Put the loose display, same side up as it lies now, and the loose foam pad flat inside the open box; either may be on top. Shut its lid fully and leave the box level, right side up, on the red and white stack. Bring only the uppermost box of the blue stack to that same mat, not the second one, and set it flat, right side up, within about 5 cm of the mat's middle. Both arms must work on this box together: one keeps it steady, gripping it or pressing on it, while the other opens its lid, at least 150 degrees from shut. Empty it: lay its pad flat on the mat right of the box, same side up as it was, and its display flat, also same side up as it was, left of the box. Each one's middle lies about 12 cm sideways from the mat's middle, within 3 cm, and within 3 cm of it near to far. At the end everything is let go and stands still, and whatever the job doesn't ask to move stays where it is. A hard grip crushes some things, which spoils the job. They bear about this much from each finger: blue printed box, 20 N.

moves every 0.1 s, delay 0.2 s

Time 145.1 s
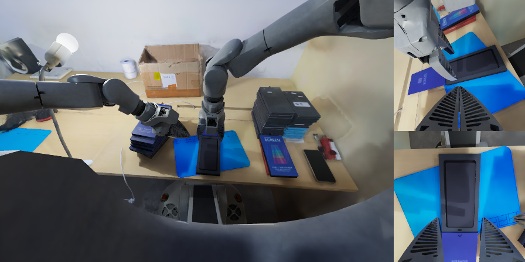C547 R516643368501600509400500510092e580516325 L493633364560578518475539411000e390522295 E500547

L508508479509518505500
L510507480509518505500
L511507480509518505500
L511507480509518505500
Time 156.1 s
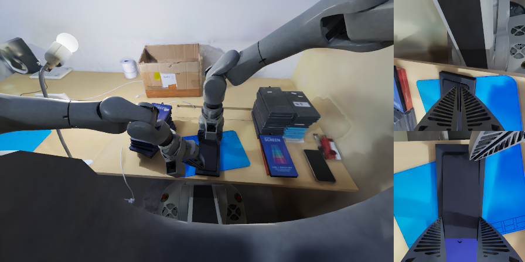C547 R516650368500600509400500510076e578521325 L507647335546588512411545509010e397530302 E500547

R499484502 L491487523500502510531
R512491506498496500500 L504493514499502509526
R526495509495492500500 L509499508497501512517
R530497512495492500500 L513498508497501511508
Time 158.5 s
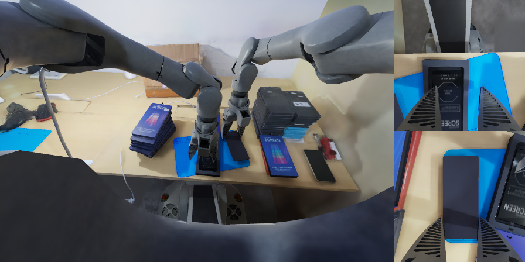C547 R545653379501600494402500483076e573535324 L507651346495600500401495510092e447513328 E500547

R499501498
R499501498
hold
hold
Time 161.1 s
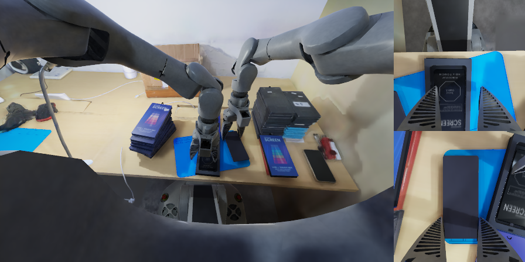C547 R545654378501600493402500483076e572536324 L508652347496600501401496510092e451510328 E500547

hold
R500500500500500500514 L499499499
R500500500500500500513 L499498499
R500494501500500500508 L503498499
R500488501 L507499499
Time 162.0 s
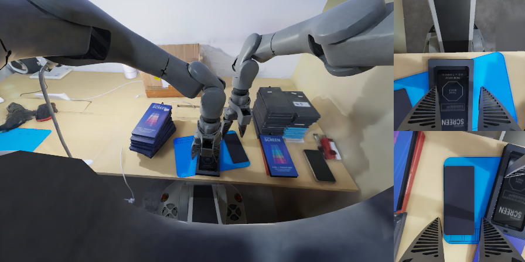C547 R545649376500600492401499483088e578530324 L510651346495600500401495510092e452510328 E500547

R495487475502511517495 L501500502
R495488474503512517495
R498490473503512517495
R497490473502511517495
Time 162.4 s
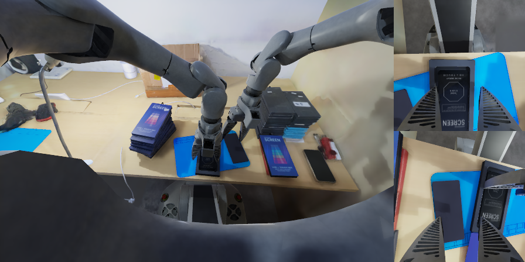C547 R541643366480598495402479493081e600520317 L510651346495600500401495510092e454509328 E500547

R495493477502511517495
R492497481502511517495
R490501488502507518495
R489506493501503518495 Le505497500
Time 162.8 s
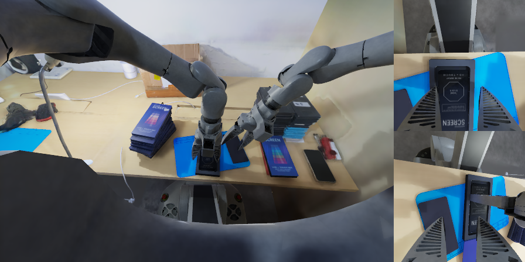C547 R538639355456590503410456505073e619520301 L510651346495600501401495510092e454509328 E500547

R488511496501501518495 Le506496500
R486512498501501517495
R492510497499501510495
R494509499500500508495
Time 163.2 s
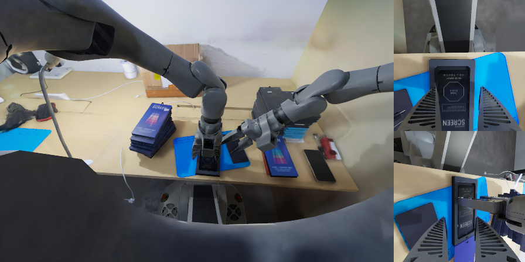C547 R531641353434575507425434507064e624527294 L511651346496600501401496510092e455508328 E500547

R492507501501500509495e496517500
R494509499500500508495
R495509497500500506495
R496506498500500504495
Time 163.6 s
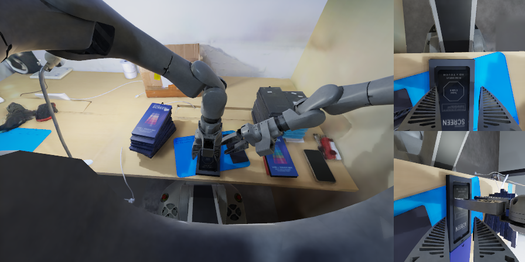C547 R528643354425565508435424506056e623533293 L511651346495600501401495510092e455508328 E500547

R497506500500500502495
R498507502500500500495
R498507502501500500495
R498505503501501500495
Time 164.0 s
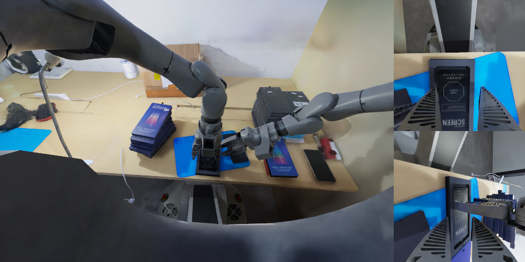C547 R526645353421561508439421507048e622537294 L511651346496600501401496510092e455508328 E500547

R500503502500501500495
R500501502500500500495
R500499502500500500495
R499499501500500500495
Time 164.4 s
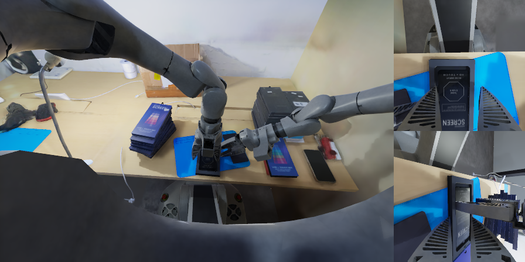C547 R526647353422562508439421506040e621538294 L511651346496600501401496510092e455508328 E500547

R499499501500500501495
R499499501500500501495
R500500500500500500495
hold
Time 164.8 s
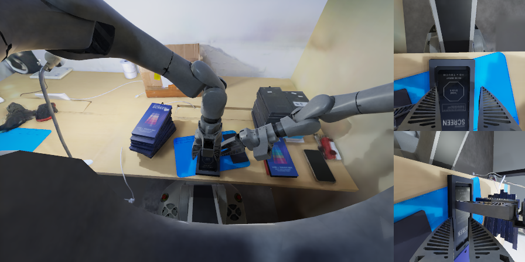C547 R526647353422562508439421506032e621538295 L511651346496600501401495510092e455508328 E500547

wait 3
L500502500
L500503500
L500504500
L500504499
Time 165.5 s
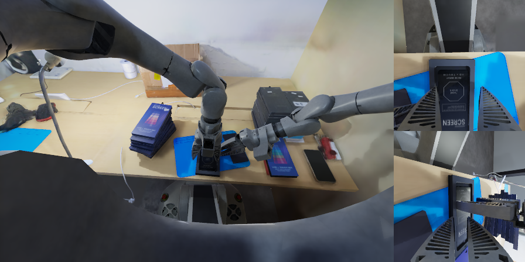C547 R526647353422562508439421506028e621538295 L510652346495600501401495510092e455508328 E500547

L500503499
L501502499
L501502499
L501502499
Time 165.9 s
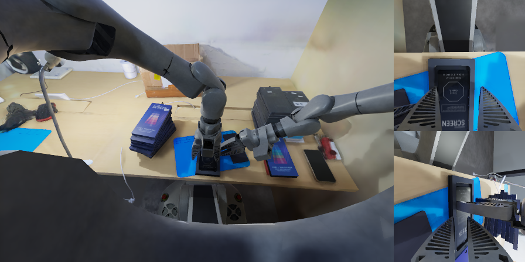C547 R526647353422562508439421506028e621538295 L510652346495600501401495510092e455508328 E500547

L501502499
L501502499
L501502499
L501502499
L501502499
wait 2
L499500500
L499499500
L499498501
L498497501
L496496501
L494496501
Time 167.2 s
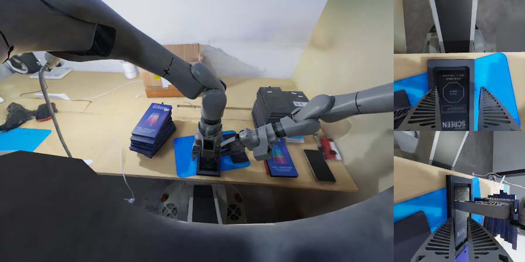C548 R525647353421561508439421506028e621538295 L510653346496600500401496510092e455508328 E500547

L496497502
L498498502
L498499501
L498499501
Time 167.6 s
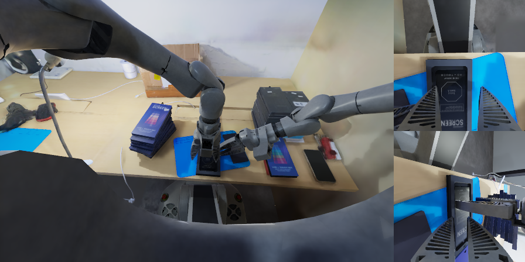C548 R526647353421561508439421506028e621538295 L509652346496600500401496510092e454507328 E500547

L499499501
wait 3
L499501499500499501500
L502501499
L505501499
L505501498
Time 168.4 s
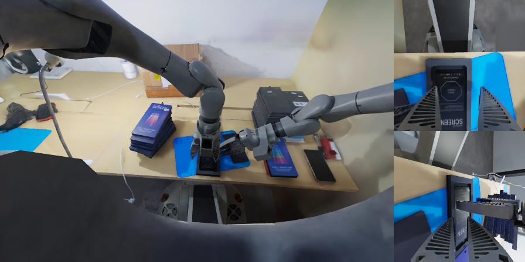C548 R526647353421561508439421506028e621538295 L509651346495600501401495510092e454507328 E500547

L505501498
L503501499
L501500498
L500500498
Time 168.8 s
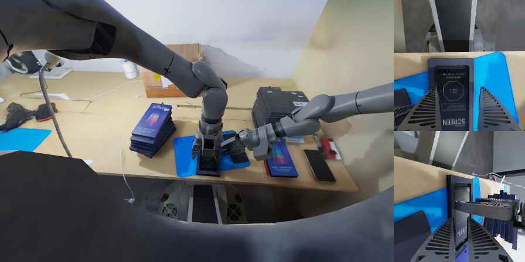C548 R526647353421561508439421506028e621538295 L511652346495600501401495510092e455508328 E500547

L501500498
hold
hold
hold
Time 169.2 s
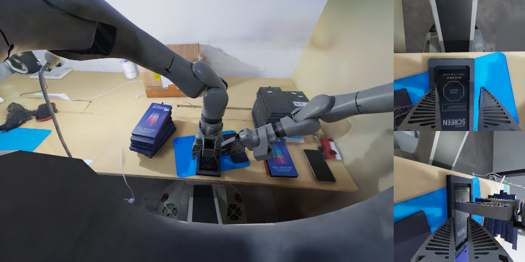C548 R526647353421561508439421506028e621538295 L511652346495600501401495510092e456508328 E500547

hold
L500501500
L500502500
L500503500
L500504500
L500503500
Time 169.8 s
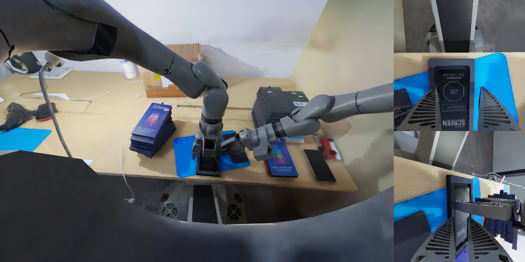C548 R526647353421561508439421506028e621538295 L511652346495600501401495509092e456508328 E500547

hold
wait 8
L503500500500501500495
L506500500500501500495
L505500500500500500495
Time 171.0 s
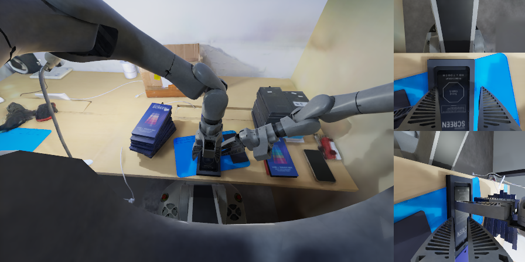C548 R526647353421561508439421506028e621538295 L511653346495600500401495509091e456509328 E500547

L502499499500500500495
L501499499500500500495
L500497499500500500495
L499498499499500500495
